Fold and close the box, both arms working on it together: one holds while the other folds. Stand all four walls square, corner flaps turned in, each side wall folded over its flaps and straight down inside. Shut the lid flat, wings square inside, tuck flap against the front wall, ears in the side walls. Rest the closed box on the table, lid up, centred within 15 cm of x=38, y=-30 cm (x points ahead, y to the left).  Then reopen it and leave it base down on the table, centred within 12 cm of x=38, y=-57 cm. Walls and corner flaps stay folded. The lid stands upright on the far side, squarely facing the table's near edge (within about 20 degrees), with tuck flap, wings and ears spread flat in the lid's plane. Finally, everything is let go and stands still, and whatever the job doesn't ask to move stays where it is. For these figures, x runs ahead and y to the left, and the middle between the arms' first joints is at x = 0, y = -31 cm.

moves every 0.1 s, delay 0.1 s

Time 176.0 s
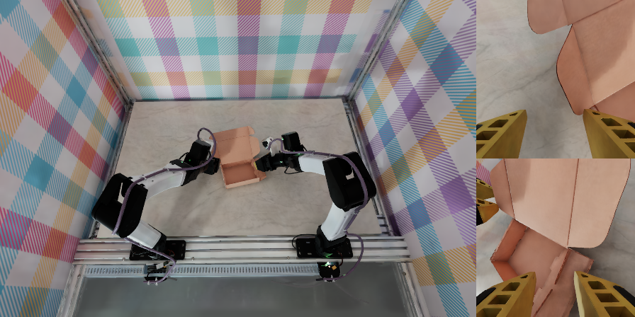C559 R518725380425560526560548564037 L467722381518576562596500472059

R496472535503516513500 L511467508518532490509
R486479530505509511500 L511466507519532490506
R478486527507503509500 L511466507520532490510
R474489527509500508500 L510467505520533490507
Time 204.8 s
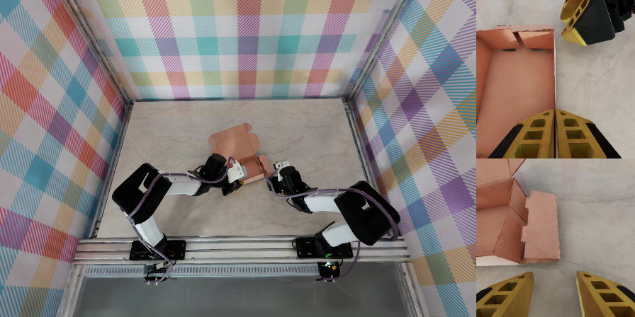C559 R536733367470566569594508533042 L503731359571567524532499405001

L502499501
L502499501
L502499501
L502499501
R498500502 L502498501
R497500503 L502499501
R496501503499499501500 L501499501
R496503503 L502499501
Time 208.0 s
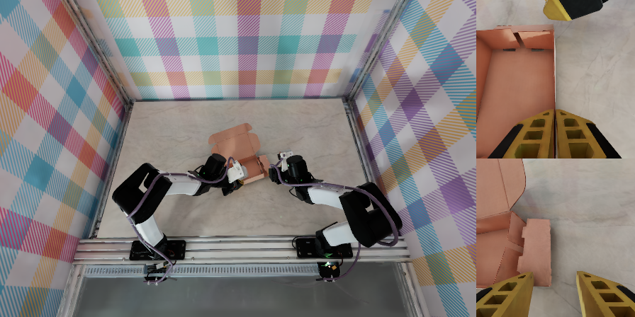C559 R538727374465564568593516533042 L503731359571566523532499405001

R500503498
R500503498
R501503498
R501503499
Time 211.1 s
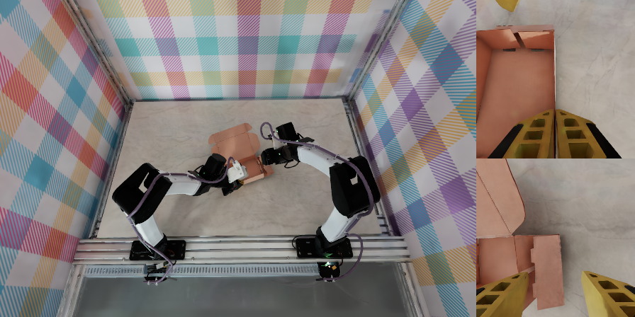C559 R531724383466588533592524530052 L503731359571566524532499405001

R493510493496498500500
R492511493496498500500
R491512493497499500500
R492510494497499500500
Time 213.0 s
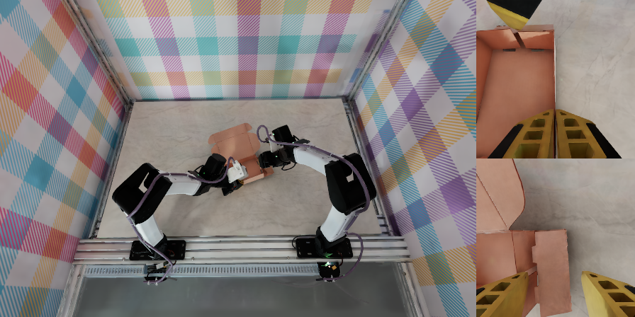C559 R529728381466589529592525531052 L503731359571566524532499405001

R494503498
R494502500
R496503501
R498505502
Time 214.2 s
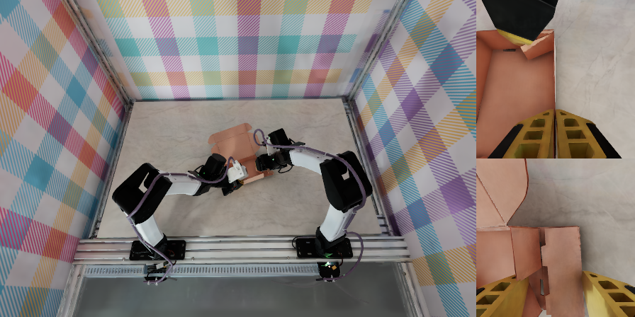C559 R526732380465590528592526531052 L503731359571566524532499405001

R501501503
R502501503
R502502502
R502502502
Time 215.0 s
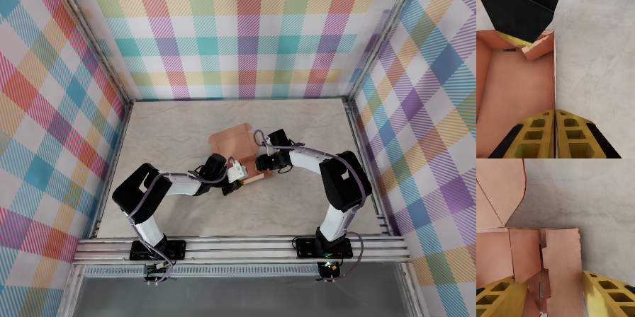C559 R526733380465589529591526531052 L503731359571566524532499405001

R504501498501500498500
R507501496502499496500
R509500498502499494500
R509497501504499492500
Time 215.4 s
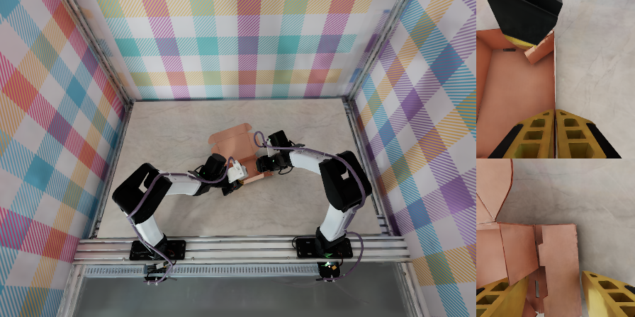C559 R528735379467590528592524530052 L503731359571566524532499405001

R508495504505499491500
R508495503505499490500
R509494503504499490500
R510494503504499491500
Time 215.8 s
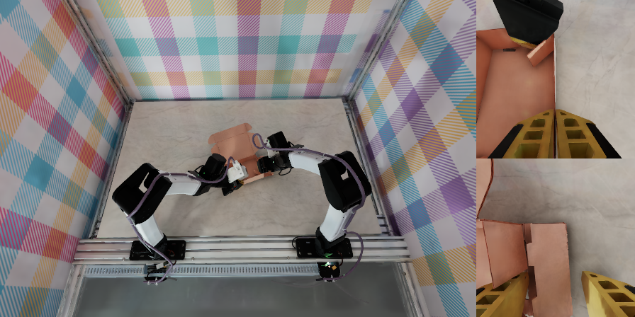C559 R529735380474591532594516531052 L503731359571566524532499405001

R512492503502499497487
R514490504500499501487
R514490503498499507487
R512489502496499512494
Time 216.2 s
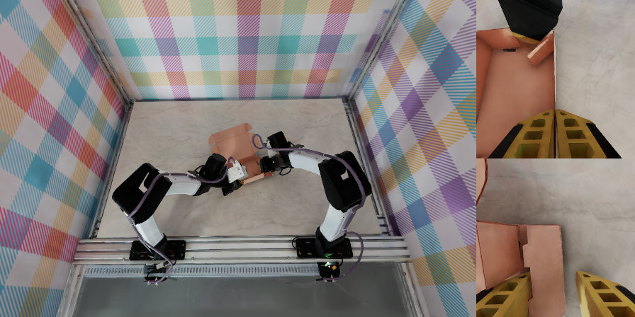C559 R532735382475591533594514531038 L503731359571566524532499405001

R506489499495497516491
R501488496495496518494
R498490495495495519492
R498490496495495520495
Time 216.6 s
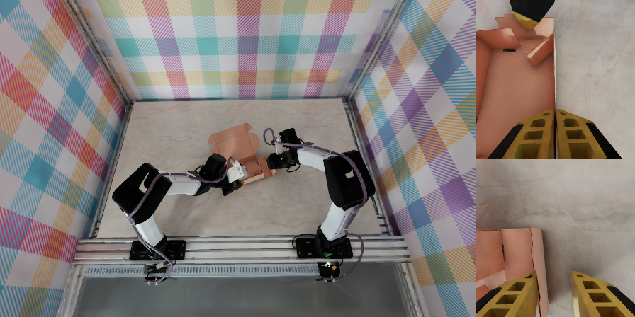C559 R536735383466589529592526528028 L503731359571566524532499405001

R498491498495495520493
R498493498495495521495
R495495497496495516500
R492495497498495511500
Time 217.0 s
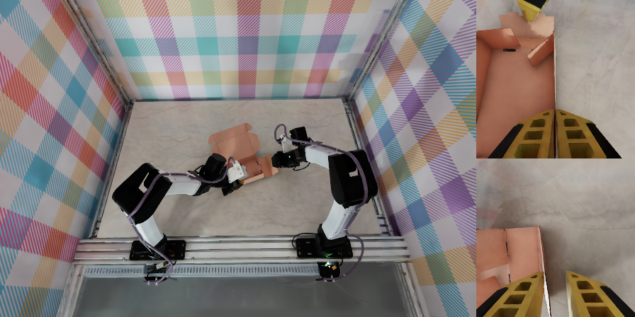C559 R539734383453584525587541526020 L503731359571566524532499405001

R490493497500495508500
R492493498501495506500
R493494498500496505500
R494494498500496505500
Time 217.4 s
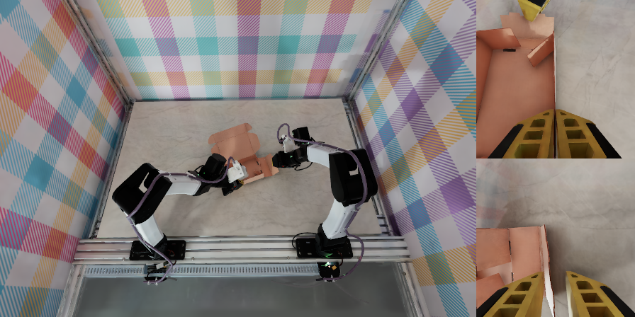C559 R538734383448582524585546527020 L503731359571566524532499405001

R495495499500497504500
R497496499500498502500
R498498500
R500498500
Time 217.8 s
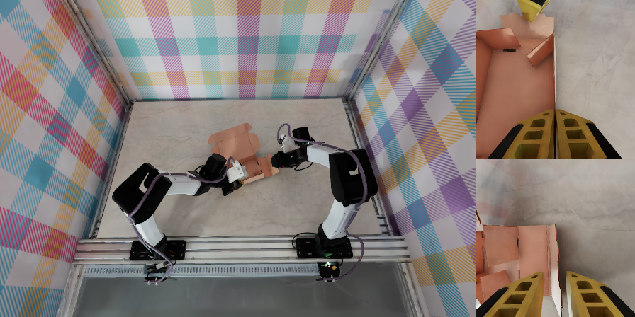C559 R537733382445580522582549529020 L503731359571566524532499405001

hold
hold
R507486498500500500507
R513473495500501500507
R518461494500501500511
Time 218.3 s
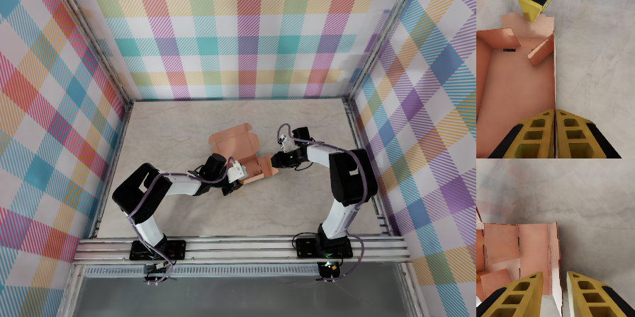C559 R537733381445581521582549529024 L503731359571566524532499405001

R520450494502501500507
R504458494501498497511 L501501501499501503499
R488473492497497493507 L502503501498501507499
R476488490493496490511 L502505501496500510499
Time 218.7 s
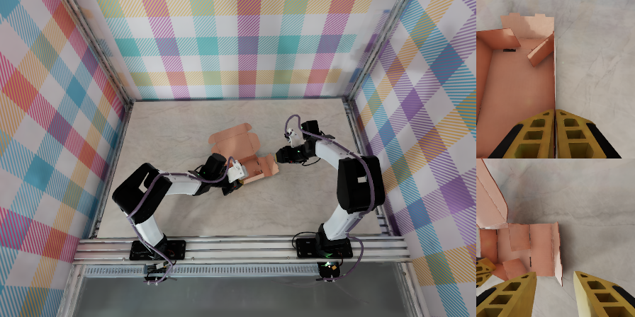C559 R541722382445581522583548529038 L503730360571566524532499405001

R473496489492497487507 L499511498495500513499
R474506486491500486500 L495517494495500513499
R476514482491502486500 L491521492495500511499
R485515484492504488500 L490519493496499509499
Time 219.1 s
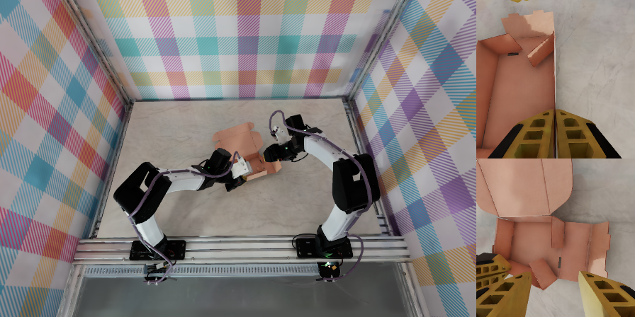C559 R529718379449585514583544535046 L506728361568569523532500405001

R487512487494504489500 L491517494497499508499
R490509492496505490500 L492515495497499507499
R489508493497505490500 L493514495497500506499
R489508493498504491500 L495512496498500505499
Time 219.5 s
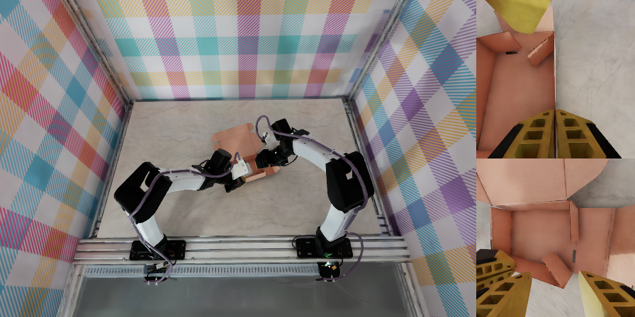C559 R522722373455589508585540534046 L505730361566572522532499405001

R495506497499504492500 L497508497499500504499
R501508501499505493500 L499503499
R504510503500505494500
R504512503500505495500
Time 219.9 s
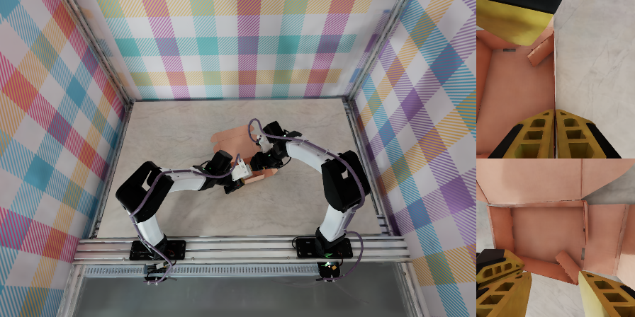C559 R519723371459591506587537533046 L504732360563575521532499405001

R503512501500504496500
R502514501501503496500
R502516501501503496500
R503516500501503496500
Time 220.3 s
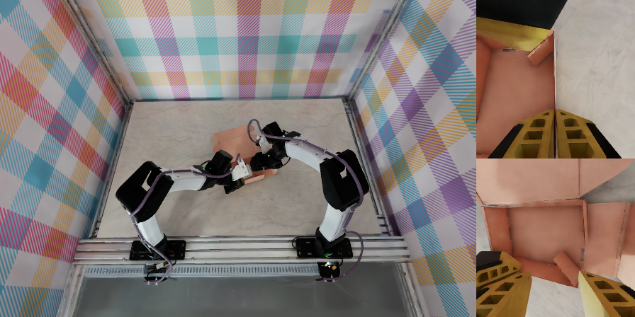C559 R518725371459591506587537532046 L504732360563575521532499405001

R504515500501503496500
R504511501501503496500
R504510501501503496500
R505510501501503496500
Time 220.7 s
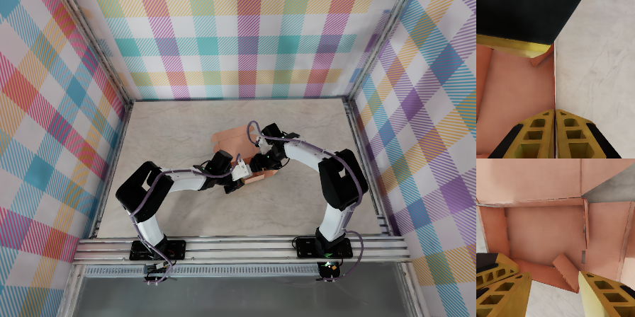C559 R518726371459591506587537532046 L504732360563575521532499405001

R505509500501503496500
R504508500500503496500
R503505500500502497500
R502503501
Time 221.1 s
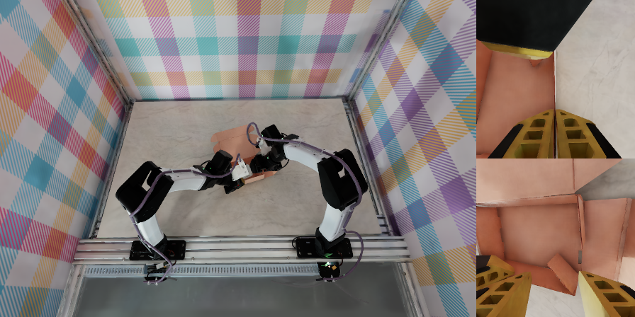C559 R519728371461592507589535531046 L504732360563575521532499405001

hold
hold
hold
hold
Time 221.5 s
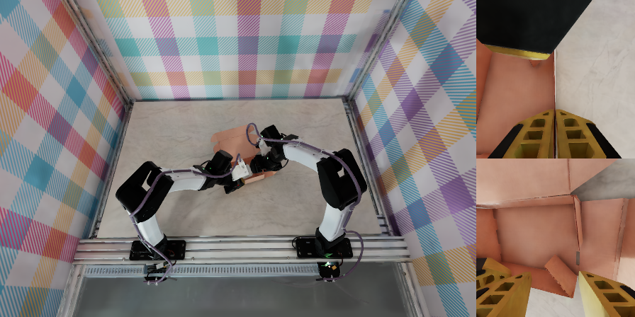C559 R519729371463592508589534530046 L504732360563575521532499405001

R500505500
R500509500
R500514500
R499515501
R500511502
R500506504
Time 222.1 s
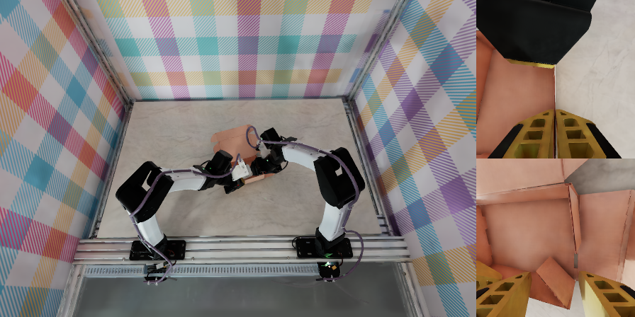C559 R520733371463593507589533530046 L504732360563575521532499405001

R503501506502500500500
R506499507502500498500
R508499507502500496493
R509499507502499496493
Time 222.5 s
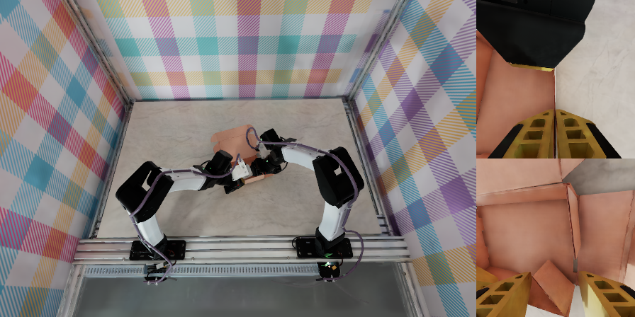C559 R520734371463593507590533530045 L504732360563575521532499405001

R508498507502499496500
R509496507502499495490
R510495508502499494490
R510493508503499492486
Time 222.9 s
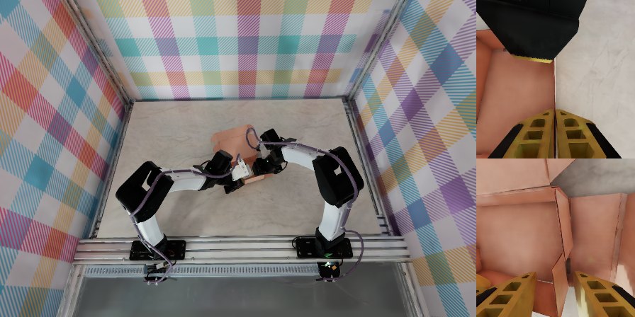C559 R521735372467594510591528530031 L504732360563575521532499405001

R510492509503499492491
R508492507502499493495
R507493506501499495500
R504494504501498497500
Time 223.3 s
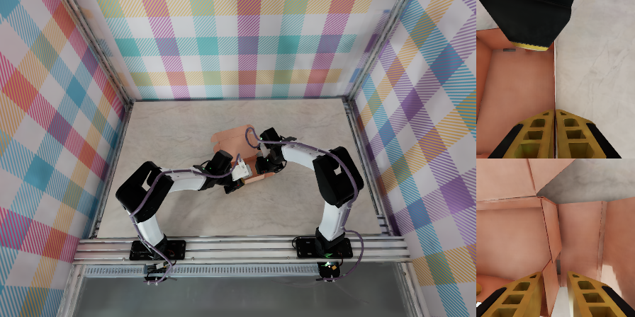C559 R523734374472595512592523530022 L504732360563575521532499405001

R504494503
R502494503
R502494503
R501494503
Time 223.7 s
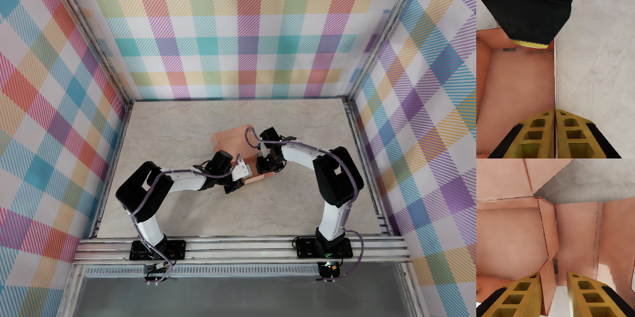C559 R524734374474596512593521531022 L504732360563575521532499405001

R501496502
hold
hold
hold
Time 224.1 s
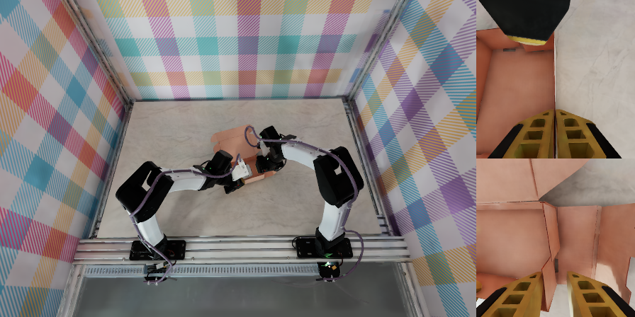C559 R524733374474596512592521533022 L504732360563575521532499405001

hold
hold
R497499506500501500507
R495498511500501500507
R493498515499501501500
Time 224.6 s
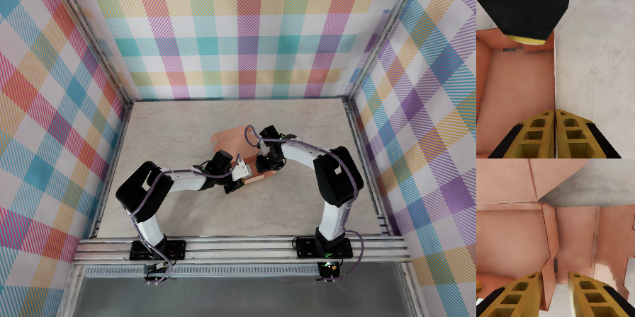C559 R523732376474596512592521533028 L504732360563575521532499405001

R493500515499500502500
R494502514498500503500
R493502512497500503500
R490502505497500504500
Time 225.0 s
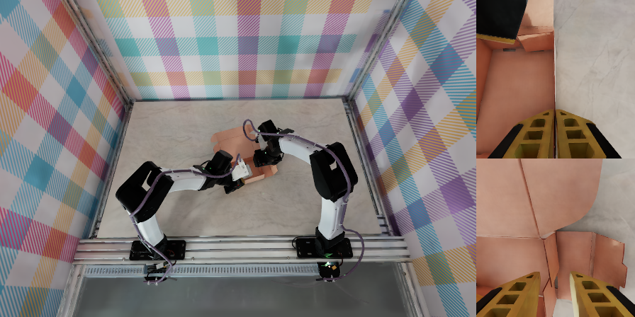C559 R522732383474596513593521532028 L504732360563575521532499405001

R487501498497499505500
R485501492496499506500
R483500491496499506500
R485501493497500506500
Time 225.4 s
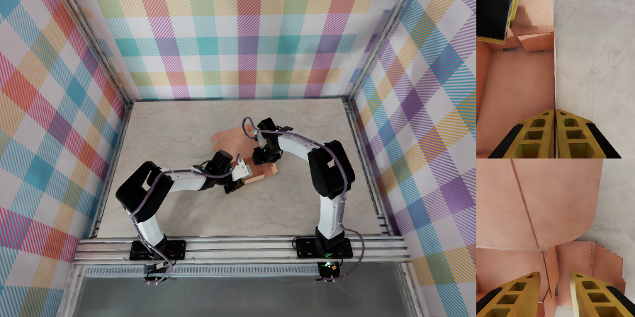C559 R521732384473595513592522532028 L504732360563575521532499405001

R487500494497500505500
R488501494497500505500
R489501494497500504500
R489501494497500504500
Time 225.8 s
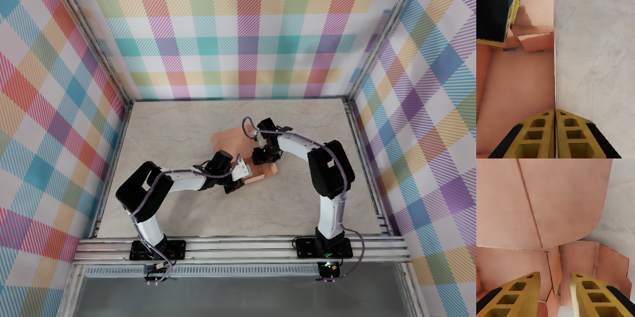C559 R521732383472595512592523531028 L504732360563575521532499405001

R489501494497500504500
R493494495499500506505
R498487496500500507505
R503481497502501508508
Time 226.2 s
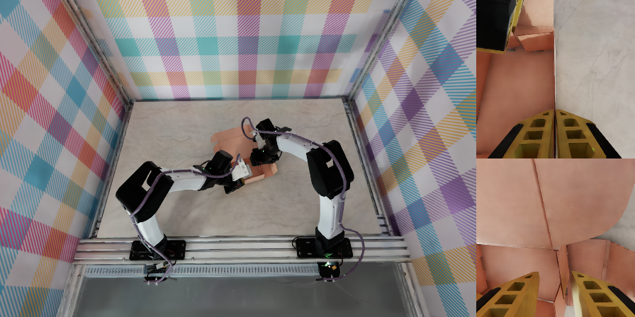C559 R518732382469595510591527531031 L504732360563575521532499405001

R507475498503502509505
R512470498505503512507
R516467500506504515505
R516467500507503517508
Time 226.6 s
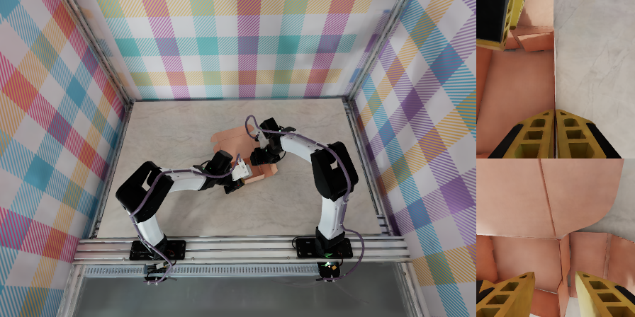C559 R520729380462592509590534529040 L504732360563575521532499405001

R514468502508503517505
R517475503508503519509
R521480505508503521507
R525484506508503523510
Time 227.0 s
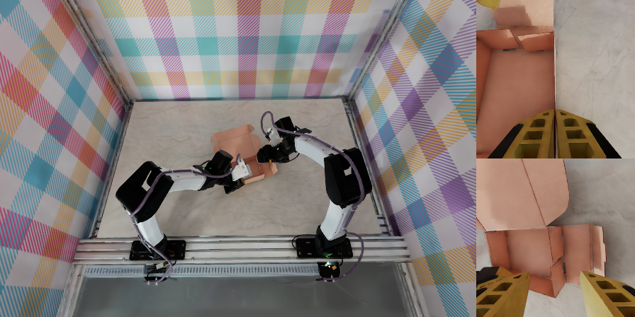C559 R526723380450586513586546523051 L504732360563575521532499405001

R525485508509502523506
R523483507510501524510
R522480507511501524507
R512480505511499518500
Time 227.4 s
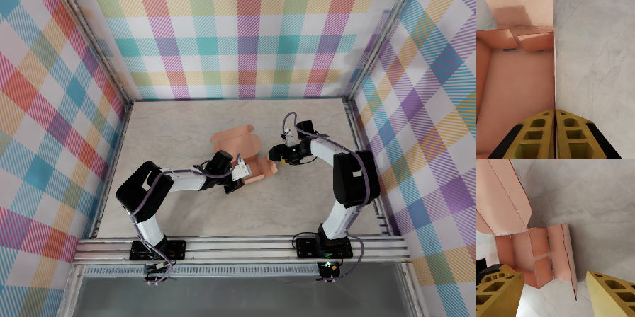C559 R538724382434572518575565514065 L504732360563575521532499405001

R501489502511497512505 L499499499501500497499
R494497500511497507505 L498498499501500495499
R491504497510497505500 L498497499502500493499
R493502498508498503500 L499497498502501494499
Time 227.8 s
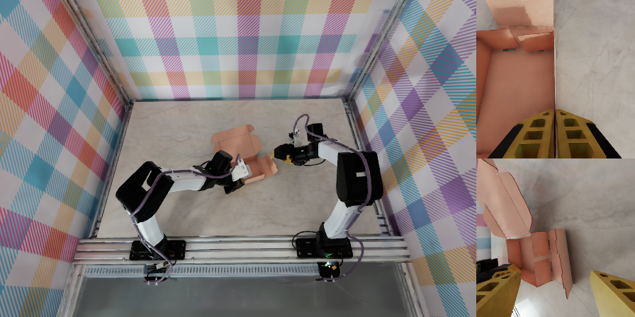C559 R540724383428566522569570515070 L504732360563574521532500405001

R494501500508498503505 L499496498501501493499
R495501501507499502505 L499496498501501493499
R496505499506499502500 L499496498502500493499
R496507498504500502500 L499496498502500493499
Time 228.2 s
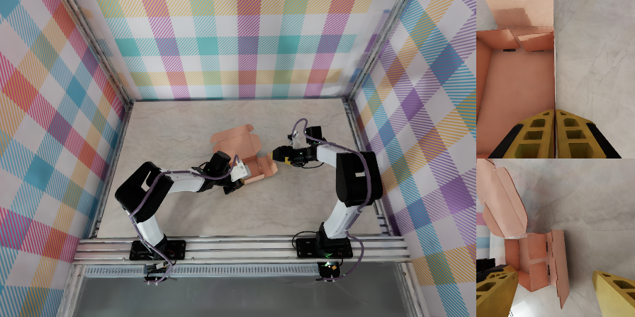C559 R538725383427564524569570519075 L504732360566572522532500405001

R496508498504500502500 L499495498502500493499
R496510497503500502500 L498496498501500493499
R497508497503500501500 L498496498501500493499
R498506498503500501500 L499496498500500494499
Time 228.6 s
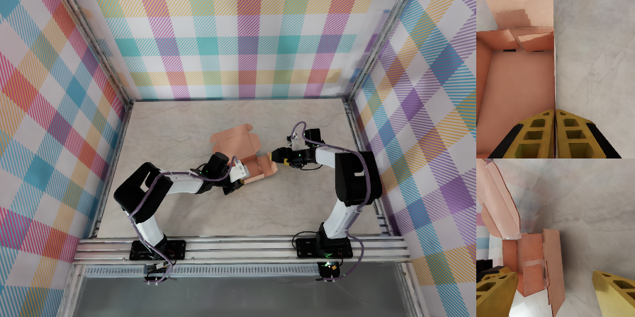C559 R538727383427564526568570520075 L503731360568569523532500405001

R499503499503499501500 L499497498500501495499
R499502498503499501500 L499497498500501496499
R499503497 L499497498500501496499
R499502497 L499498498
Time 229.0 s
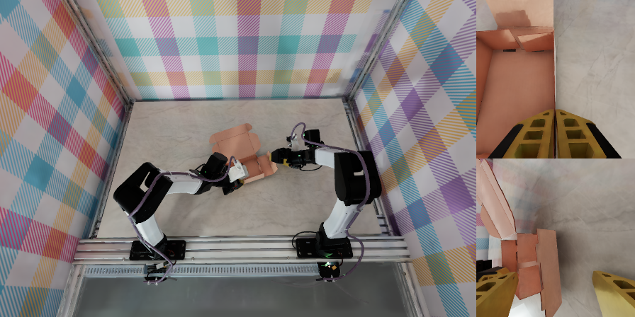C559 R537728383427563526568571520075 L503731360570567523532500405001

R499501498 L499498498
L499498498
R499498500 L499498498
L499498498
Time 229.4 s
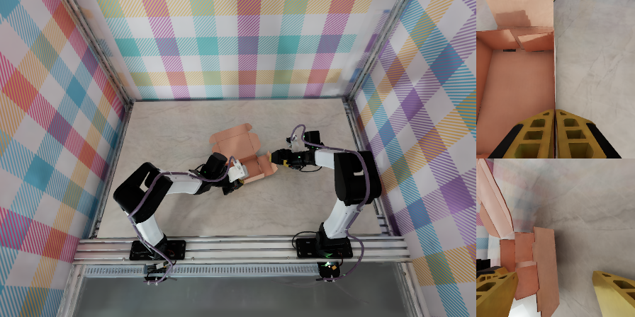C559 R537729383427562527568571521075 L503731360570567523532500405001

L499498498
L499498498
L500498498
L500498498
R497499499 L499497498
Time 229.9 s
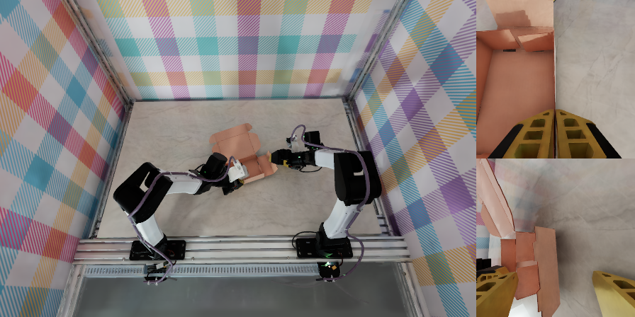C559 R537729383426562527567571521075 L503731360570567523532500405001

R494500498501501500500 L499497498500500497499
R490500497 L499497498501500497499
R489499497502503500500 L499497498501500497499
R490496501503504500505 L499496498500500497499
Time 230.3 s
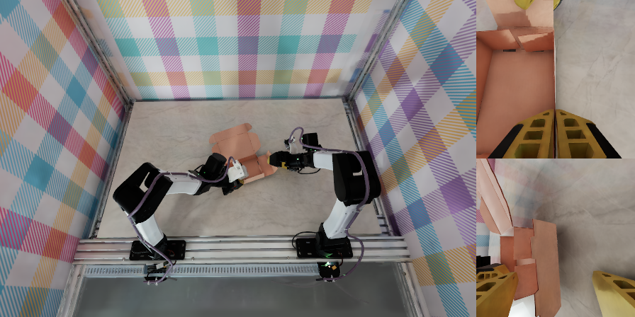C559 R534730381425561525566571523075 L503731360571566524532500405001

R492496501503505500505 L499496498500500496499
R490497500502506499500 L499496498500500497499
R486498498502507498500 L499497498
R483499497501507498496 L499497498
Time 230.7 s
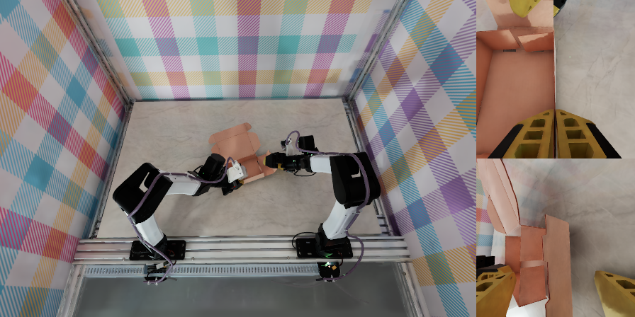C559 R530729379424559527564572525079 L503731359572565524532500405001

R483499497501508498500 L499497498
R489498501503509497500 L499497498
R494497504504510495500 L499497498
R498496506505511494500 L499497498
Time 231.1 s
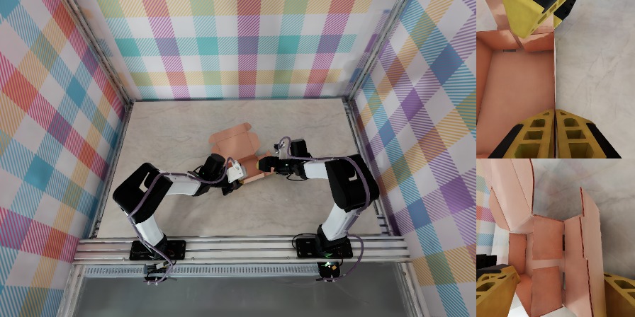C559 R523729376424558529565572526076 L503731359573564524532500405001

R498495507506511494500 L499497498
R499496507508510489495 L500499499498500503499
R499496508511509484495 L502502499497500507499
R499496509513509480492 L503504500495500511499
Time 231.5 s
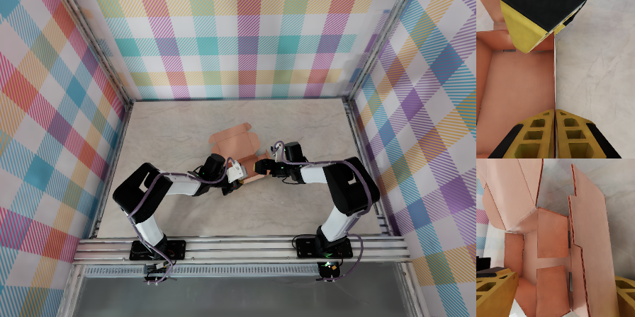C559 R520730374429562533570566526072 L503731359572565524532500405001

R502496509514509478495 L503506501495499514499
R507497510511509482500 L503504502497500512499
R508495511511508482500 L503502502499500508499
R506492511511507481500 L503501502501501505499
